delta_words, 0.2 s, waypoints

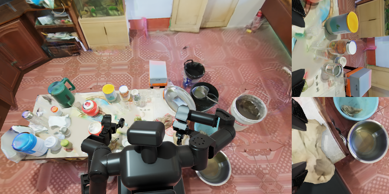R 261 1270 351, 23 97 -8, -45 3 -89, 64. L -241 1113 470, 8 58 81, 100 -1 -9, 82. Camera 1335, -2 87 50, 100 2 0

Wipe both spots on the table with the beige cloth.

R left 2 down 4 near 4 tipnear 1 ccw 3 close 1
